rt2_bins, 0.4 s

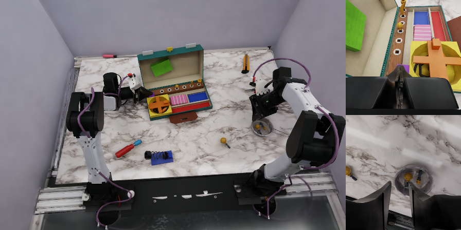R 287 -343 83, 22 23 -95, 37 -92 -14, 33. L 457 135 60, 26 -96 -15, -97 -25 -8, 0. Camera -127 40 890, 48 -1 -88, -5 -100 -2

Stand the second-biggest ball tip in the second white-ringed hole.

0 127 122 123 128 133 124 158 128 128 128 128 128 128 255
